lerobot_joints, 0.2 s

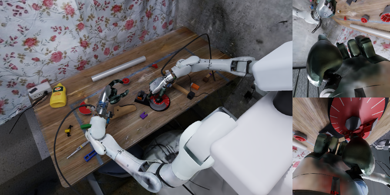R joints -22 -38 -56 -84 -34 34 21, 450 49 45, -33 40 -86, -56 -81 -16, 14, tips 45 -145 240, 43 -170 241, 37 -138 147, 59 -137 142, 72 -143 123. L joints 56 23 -17 -83 -7 -33 -55, 506 215 253, -3 -95 -30, 99 -7 12, 50, tips -37 142 233, -35 204 231, -9 153 138, 12 156 132, 27 165 118. Camera -57 482 1002, 47 -35 -81, -59 -80 0
{"right_j1.pos": -22.1, "right_j2.pos": -38.4, "right_j3.pos": -56.3, "right_j4.pos": -84.0, "right_j5.pos": -34.5, "right_j6.pos": 34.3, "right_j7.pos": 21.1, "right_grip.pos": 15, "right_thumb_x.pos": 44.6, "right_thumb_y.pos": -144.9, "right_thumb_z.pos": 239.7, "right_index_x.pos": 43.0, "right_index_y.pos": -170.3, "right_index_z.pos": 240.9, "right_middle_x.pos": 36.8, "right_middle_y.pos": -137.6, "right_middle_z.pos": 146.5, "right_ring_x.pos": 59.1, "right_ring_y.pos": -137.0, "right_ring_z.pos": 141.9, "right_little_x.pos": 72.5, "right_little_y.pos": -143.1, "right_little_z.pos": 123.0, "left_j1.pos": 56.4, "left_j2.pos": 22.8, "left_j3.pos": -16.9, "left_j4.pos": -83.3, "left_j5.pos": -7.1, "left_j6.pos": -32.5, "left_j7.pos": -54.9, "left_grip.pos": 53, "left_thumb_x.pos": -37.0, "left_thumb_y.pos": 141.8, "left_thumb_z.pos": 233.0, "left_index_x.pos": -35.0, "left_index_y.pos": 203.5, "left_index_z.pos": 231.0, "left_middle_x.pos": -9.2, "left_middle_y.pos": 153.0, "left_middle_z.pos": 137.5, "left_ring_x.pos": 12.3, "left_ring_y.pos": 155.6, "left_ring_z.pos": 131.6, "left_little_x.pos": 26.6, "left_little_y.pos": 165.2, "left_little_z.pos": 118.3}

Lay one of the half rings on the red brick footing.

{"right_j1.pos": -21.9, "right_j2.pos": -38.5, "right_j3.pos": -56.4, "right_j4.pos": -84.0, "right_j5.pos": -34.7, "right_j6.pos": 34.2, "right_j7.pos": 21.5, "right_grip.pos": 0, "right_thumb_x.pos": 44.4, "right_thumb_y.pos": -144.3, "right_thumb_z.pos": 240.0, "right_index_x.pos": 43.0, "right_index_y.pos": -170.3, "right_index_z.pos": 240.9, "right_middle_x.pos": 36.8, "right_middle_y.pos": -137.6, "right_middle_z.pos": 146.5, "right_ring_x.pos": 59.1, "right_ring_y.pos": -137.0, "right_ring_z.pos": 141.9, "right_little_x.pos": 72.5, "right_little_y.pos": -143.1, "right_little_z.pos": 123.0, "left_j1.pos": 56.4, "left_j2.pos": 22.8, "left_j3.pos": -16.9, "left_j4.pos": -83.3, "left_j5.pos": -7.1, "left_j6.pos": -32.5, "left_j7.pos": -54.9, "left_grip.pos": 56, "left_thumb_x.pos": -36.9, "left_thumb_y.pos": 142.0, "left_thumb_z.pos": 232.9, "left_index_x.pos": -34.9, "left_index_y.pos": 203.2, "left_index_z.pos": 231.0, "left_middle_x.pos": -9.2, "left_middle_y.pos": 153.0, "left_middle_z.pos": 137.5, "left_ring_x.pos": 12.3, "left_ring_y.pos": 155.7, "left_ring_z.pos": 131.5, "left_little_x.pos": 26.6, "left_little_y.pos": 165.2, "left_little_z.pos": 118.3}
